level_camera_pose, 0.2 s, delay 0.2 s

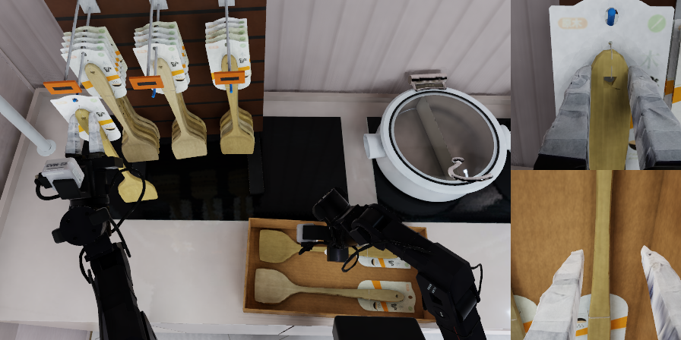R 176 956 239, -19 98 10, 6 -9 99, 41. L -288 551 344, -10 -39 92, 100 -1 10, 24. Camera 1042, 0 91 42, 100 0 0
R544739310481598510506491599041 L428638336490461592600499510024

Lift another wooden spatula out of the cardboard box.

R543746309487599510505490599040 L428638336490461592600499510000
